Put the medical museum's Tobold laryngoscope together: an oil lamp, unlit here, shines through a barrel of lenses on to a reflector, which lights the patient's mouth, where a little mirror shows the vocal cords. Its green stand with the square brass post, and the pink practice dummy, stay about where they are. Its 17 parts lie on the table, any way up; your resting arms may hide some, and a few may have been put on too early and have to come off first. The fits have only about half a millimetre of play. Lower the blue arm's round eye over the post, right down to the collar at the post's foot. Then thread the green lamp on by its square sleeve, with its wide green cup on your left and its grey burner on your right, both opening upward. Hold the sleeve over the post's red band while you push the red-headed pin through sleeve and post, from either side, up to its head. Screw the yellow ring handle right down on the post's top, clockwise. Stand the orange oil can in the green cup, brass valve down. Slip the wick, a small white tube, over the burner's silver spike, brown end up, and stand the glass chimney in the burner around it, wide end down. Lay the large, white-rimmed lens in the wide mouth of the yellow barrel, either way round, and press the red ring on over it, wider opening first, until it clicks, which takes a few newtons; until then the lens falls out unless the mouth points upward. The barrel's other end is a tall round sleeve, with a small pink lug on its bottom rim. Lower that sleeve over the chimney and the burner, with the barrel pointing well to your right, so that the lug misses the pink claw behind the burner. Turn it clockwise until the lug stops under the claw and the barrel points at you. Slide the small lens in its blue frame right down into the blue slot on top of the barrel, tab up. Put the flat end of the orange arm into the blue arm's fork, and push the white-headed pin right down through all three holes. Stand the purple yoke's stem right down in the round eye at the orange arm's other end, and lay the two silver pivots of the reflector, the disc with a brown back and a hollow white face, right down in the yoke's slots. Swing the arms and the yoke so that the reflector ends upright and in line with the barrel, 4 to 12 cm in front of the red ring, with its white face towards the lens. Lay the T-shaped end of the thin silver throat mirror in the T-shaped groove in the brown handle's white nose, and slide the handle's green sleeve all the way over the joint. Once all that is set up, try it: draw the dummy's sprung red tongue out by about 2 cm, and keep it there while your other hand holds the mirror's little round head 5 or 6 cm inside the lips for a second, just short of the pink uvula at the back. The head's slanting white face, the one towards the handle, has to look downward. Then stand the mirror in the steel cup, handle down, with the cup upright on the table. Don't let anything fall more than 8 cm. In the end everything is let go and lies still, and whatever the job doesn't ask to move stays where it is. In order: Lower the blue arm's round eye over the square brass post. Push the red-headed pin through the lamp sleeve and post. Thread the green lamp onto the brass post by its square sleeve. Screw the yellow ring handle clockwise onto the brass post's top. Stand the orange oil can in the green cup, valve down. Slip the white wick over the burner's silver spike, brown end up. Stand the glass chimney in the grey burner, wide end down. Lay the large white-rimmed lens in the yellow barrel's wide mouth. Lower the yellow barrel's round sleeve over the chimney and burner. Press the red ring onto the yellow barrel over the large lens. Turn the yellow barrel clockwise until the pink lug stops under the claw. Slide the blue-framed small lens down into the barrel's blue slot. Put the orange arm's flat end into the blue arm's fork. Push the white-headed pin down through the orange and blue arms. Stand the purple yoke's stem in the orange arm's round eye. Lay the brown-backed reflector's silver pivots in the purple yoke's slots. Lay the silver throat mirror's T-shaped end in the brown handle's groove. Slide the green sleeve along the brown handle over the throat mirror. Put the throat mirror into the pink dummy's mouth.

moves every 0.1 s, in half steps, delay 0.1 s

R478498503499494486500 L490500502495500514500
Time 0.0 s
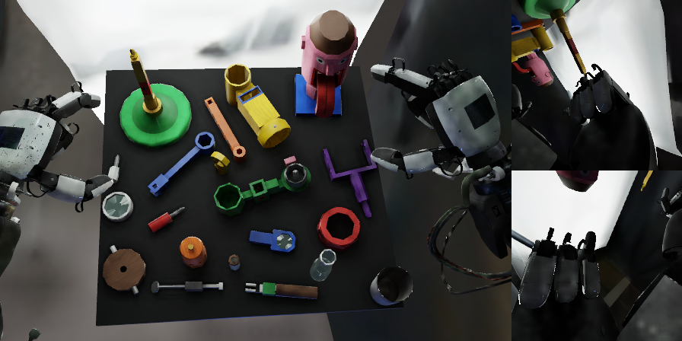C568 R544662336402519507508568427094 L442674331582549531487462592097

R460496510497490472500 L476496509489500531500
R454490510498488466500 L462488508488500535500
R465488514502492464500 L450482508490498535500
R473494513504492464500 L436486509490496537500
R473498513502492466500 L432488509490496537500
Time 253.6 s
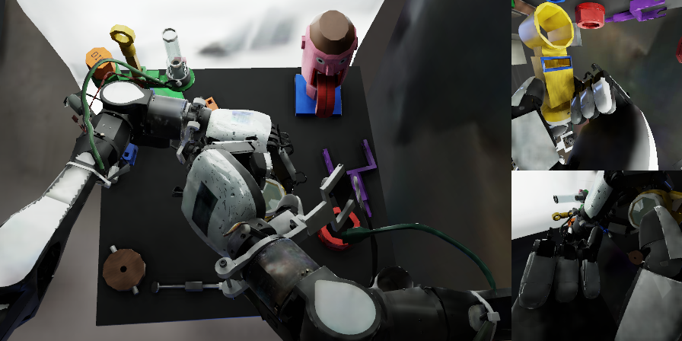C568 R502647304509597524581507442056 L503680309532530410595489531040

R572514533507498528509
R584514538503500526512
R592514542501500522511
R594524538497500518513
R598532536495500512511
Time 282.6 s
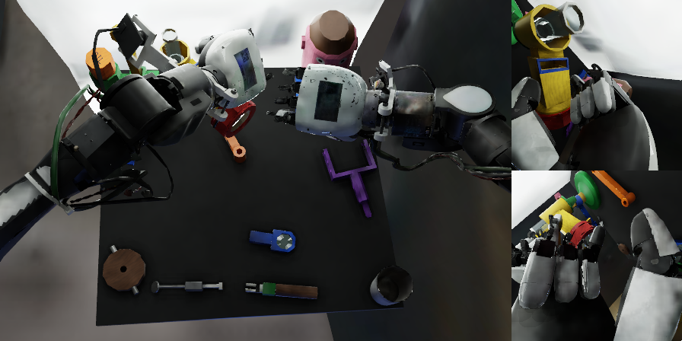C568 R519679342467593486594530484042 L483671353479596520577504564051

L481502479498504500500
L481502483
L477502487500506500500
L475500489500512500500
L473502487496510498500
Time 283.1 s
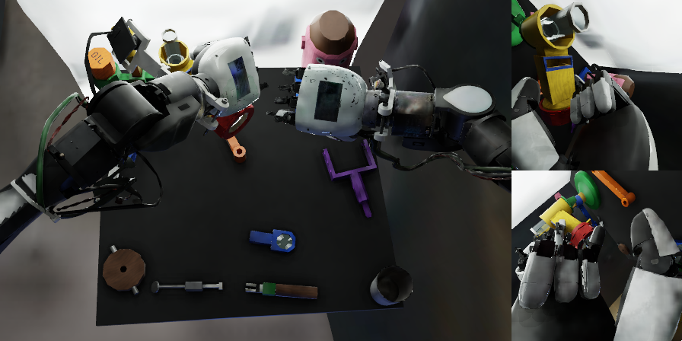C568 R519679342467593486594530484042 L481671350479595522581504559052

L476504491
L476506493496502500500
L476504495500506502500
L476504493498506500500
L474506491496506500500
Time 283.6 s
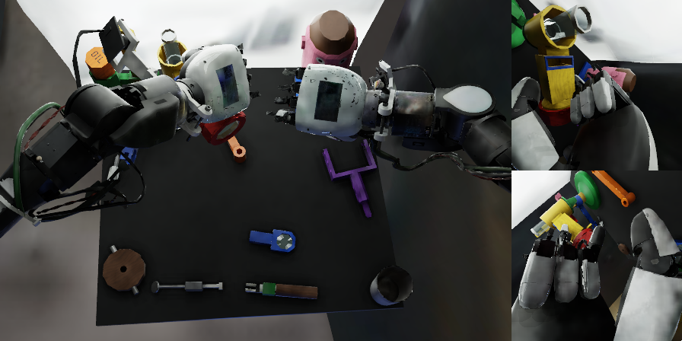C568 R519679342467593486594530484042 L479670349482596523585503552052

L476506493
L480508495
L484504499
L486504501
L486504501
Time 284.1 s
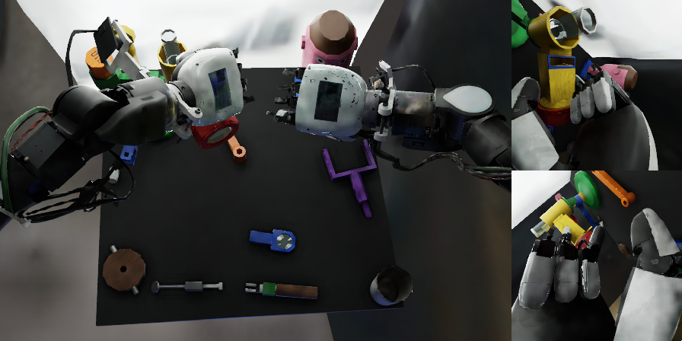C568 R519679342467593486594530484042 L478670347483596522587504549052

L486504501
L488504501
L490504500
L492504500
L494504500
hold
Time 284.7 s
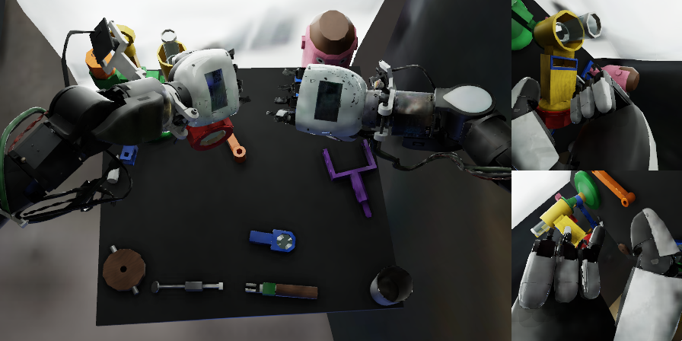C568 R519679342467593486594530484042 L476671347482596522586505550052

hold
hold
L490498500502510500500
L480498499502516500500
L480498495498508496500
L480500497498506496500
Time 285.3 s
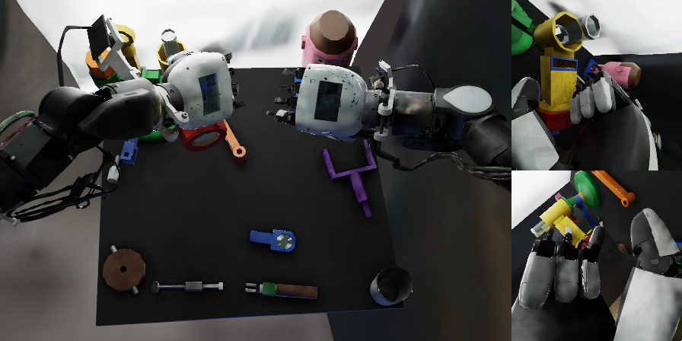C568 R519679342467593486594530484042 L474671347483595525590505543052

L484498501500508498500
L488496499498508496500
L488496499498508498500
L488496501
L488496503500504498500
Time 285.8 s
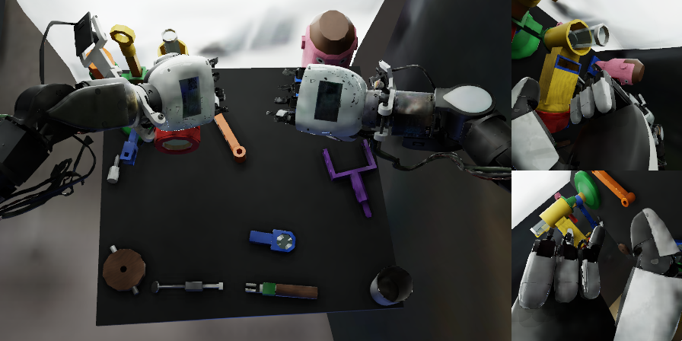C568 R519679342467593486594530484042 L469671347485596525593505537052

L492494504
L498494502
L500494504
L500496504
L500496504
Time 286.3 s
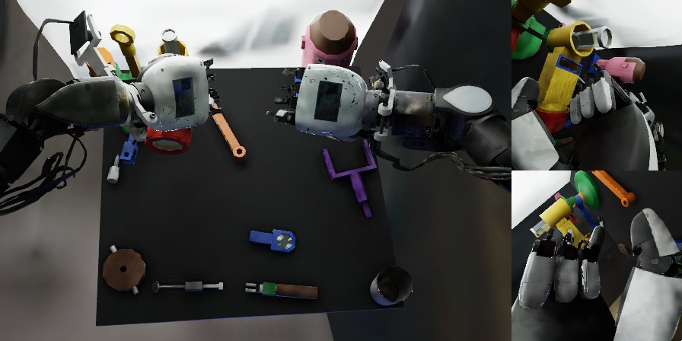C568 R519679342467593486594530484042 L468671347486596524594505535052

L500496504
L500496504
L500496504
L500496502
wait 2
L500498502502500500513
L500498502502500500513
L500500500500500498510
L502500498500502498507
L504502498498502500506
L504502498498500500505
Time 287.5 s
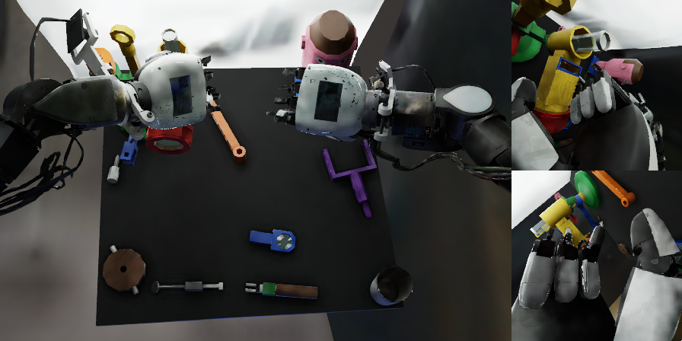C568 R519679342467593486594530484042 L467671347486596525594504535060

L504502498
L508476494
L509452488
L505436470502502496500
L500432454502500492500
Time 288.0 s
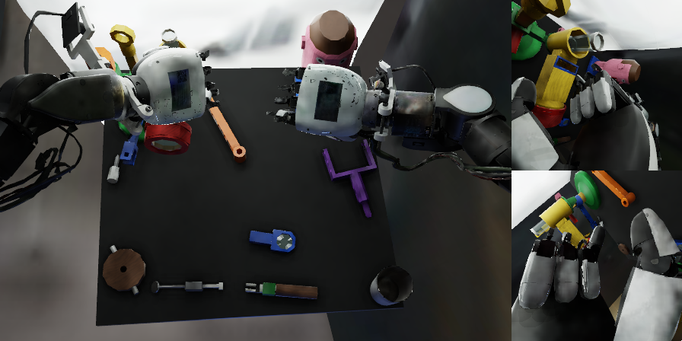C568 R519679342467593486594530484042 L467667347485596524593506536061

L501462434497494484500
L505490426497490478500
L503506428495490478500
L509510430491486474500
L519512429487482469500
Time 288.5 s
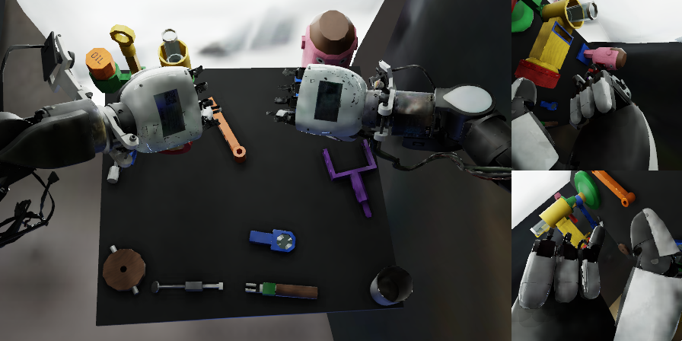C568 R519679342467593486594530484042 L469659332499598522590491542061

L527518437485482471496
L528522445481480473500
L526532451481478475500
L526540455481476477500
L522552449479476483500
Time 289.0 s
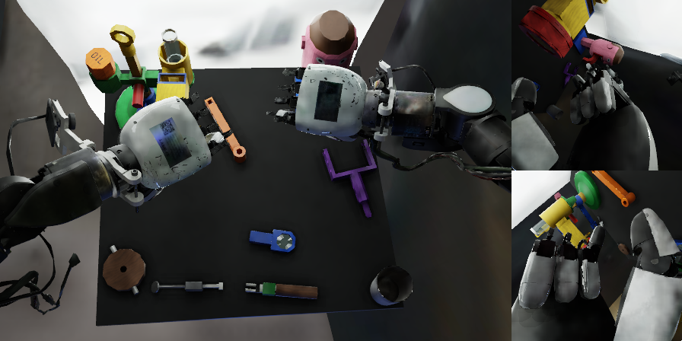C568 R519679342467593486594530484042 L475663320519598511579478558061

L520556445481480487500
L516546451486484491500
L520546451483484489500
L524548449479480485500
L520538459483486489500
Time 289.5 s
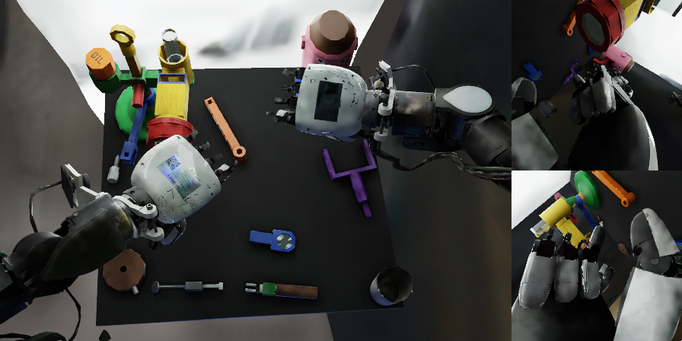C568 R519679342467593486594530484042 L479676308531595501562479576061

L525534469483486487500
L533536474481480481500
L535544482477478479495
L536546488477478481495
L538544494477478481500
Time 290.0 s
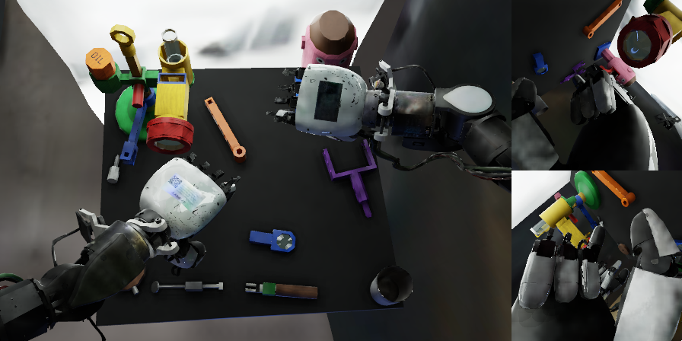C568 R519679342467593486594530484042 L484685303545589493544485588060

L536544498477476479500
L536546500479476481500
L532546499481478483500
L528534497485486487500
L524528493490494492500
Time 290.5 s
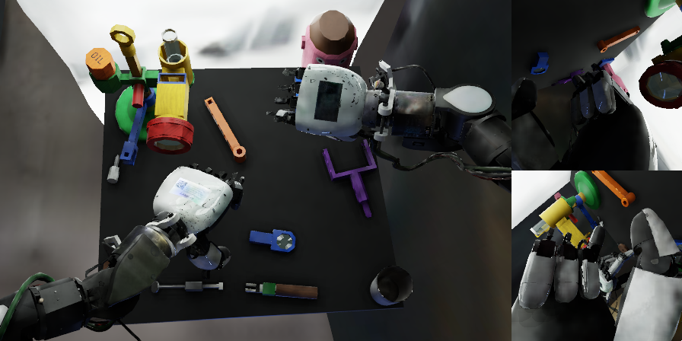C568 R519679342467593486594530484042 L490694304559580491523495597058

L524522493492496494500
L520522493494496496500
L520518493496496496500
L518516493496496496500
L518516493494498496500
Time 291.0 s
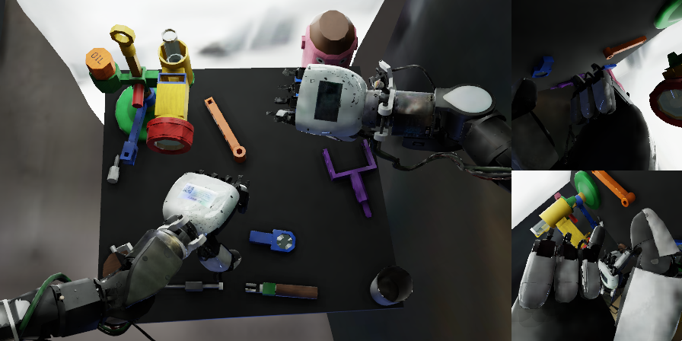C568 R519679342467593486594530484042 L493698304562578491518497598058

L518516493494498496500
L516514495496498496500
L512508493
L508504494
L506502496
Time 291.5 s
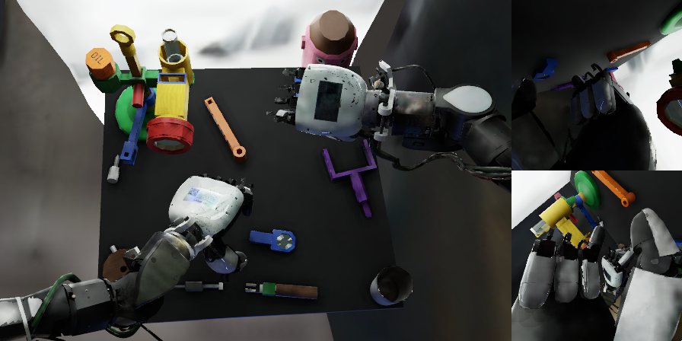C568 R519679342467593486594530484042 L495701304564577491515500599058

L506502496
L506502496
L504500496
L502500496
hold
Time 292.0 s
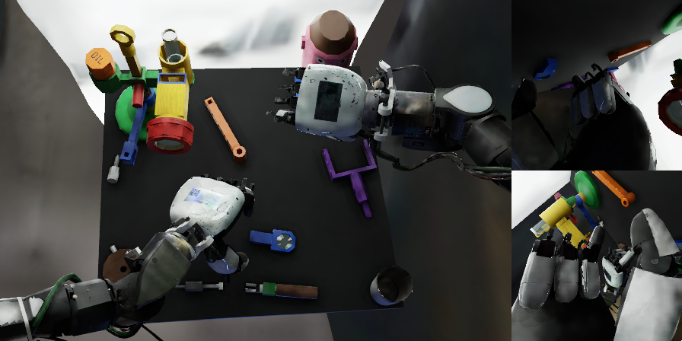C568 R519679342467593486594530484042 L495701304564576490515500599058

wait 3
L508518508500500500478
L513532513500502500478
L517538511500502502486
L518532505500502502492
L520524499500502500495
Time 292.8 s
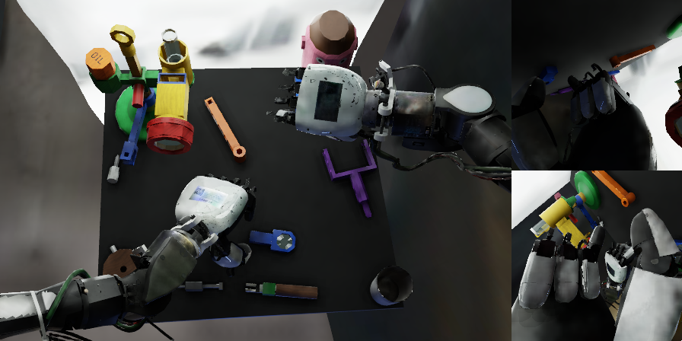C568 R519679342467593486594530484042 L497706306564577490516500599036

L518520497
L514514497
L512512497
L512510497
L512512497
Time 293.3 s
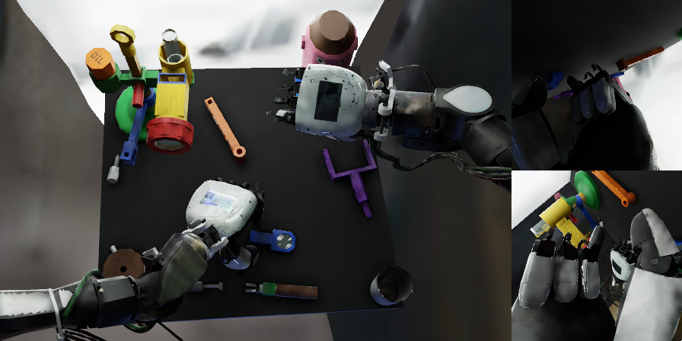C568 R519679342467593486594530484042 L500710305564576490516500599033

L512514497
L510510498
L506506498
L506506498
L504506498500502500468
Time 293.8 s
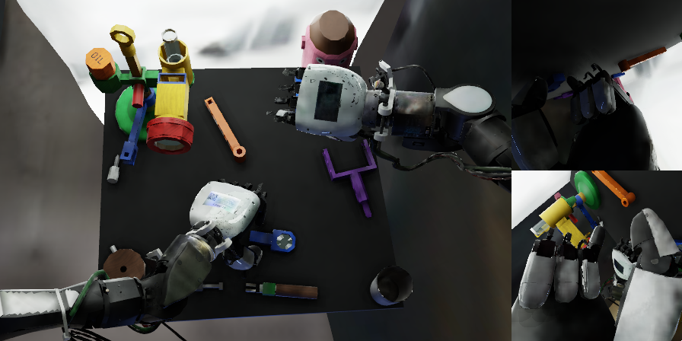C568 R519679342467593486594530484042 L501711306564576490516499599033

L506506498500502500468
L504504498500500500482
L500502498498500500488
L500502498498500500488
L500502498500500500488
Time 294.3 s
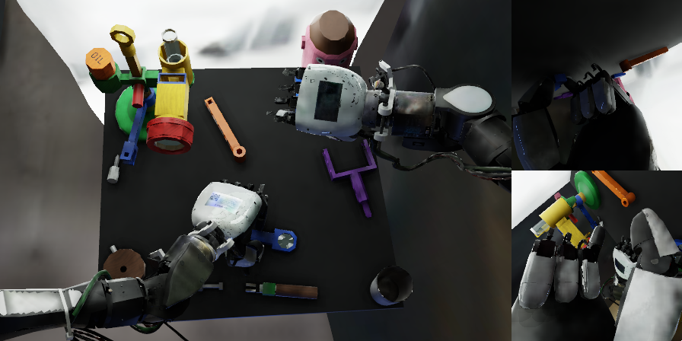C568 R519679342467593486594530484042 L502712306564576490516499599016

hold
hold
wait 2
R492496498510492496500 L496470496
R482492497522484489500 L494442494500502502490
R482492497518486491500 L494442500
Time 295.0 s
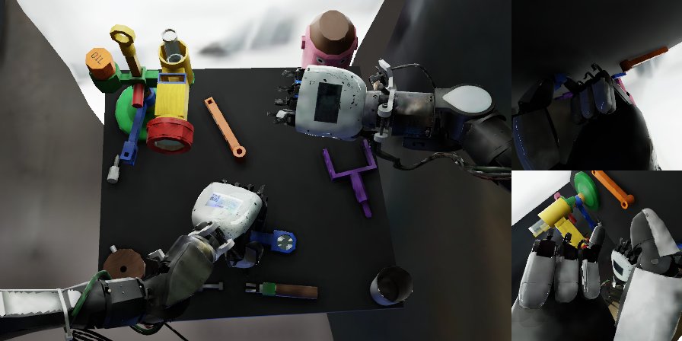C568 R519679343470595490595528487042 L501711304563577489517501599016

R478490497518486493500 L472444505514504503490
R478492499522486493500 L446450496525508511490
R482492499520488493500 L442458497523506511490
R478494499520486493500 L440456495525508511490
R478494501526484493500 L436450491529512515490
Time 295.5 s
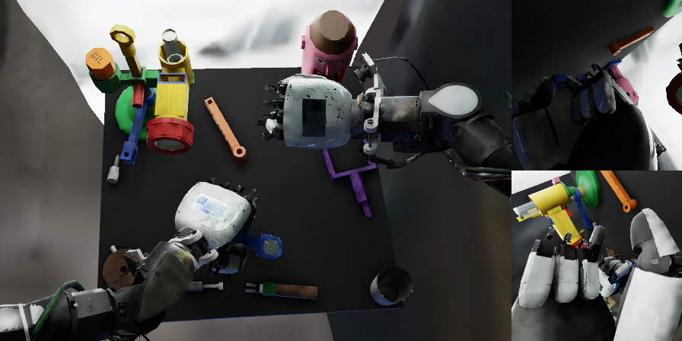C568 R515678343478597503597522503042 L494700301558582493524491597016

R480496499518488495500 L448460494523508513490
R480496495518486493500 L448456496523506511490
R480496499526482491500 L446446492529510513490
R484496499518488493500 L458456496523508511490
R482496497518488493500 L458452502525506511490
